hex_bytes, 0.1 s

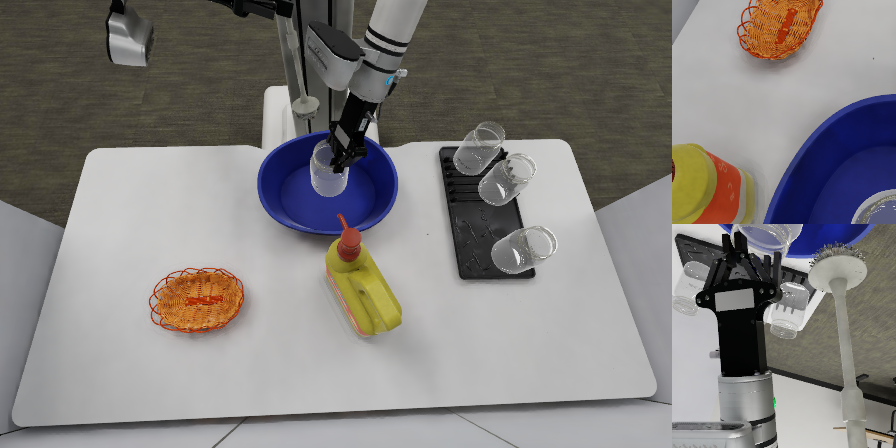R -67 289 432, 93 34 11, -20 25 95, 15. L 12 478 297, -28 89 -36, -45 21 87, 6. Camera 650, 2 93 36, 100 -2 0

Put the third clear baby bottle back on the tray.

800800800800800800FFF81F7EA7C0800800800FFF
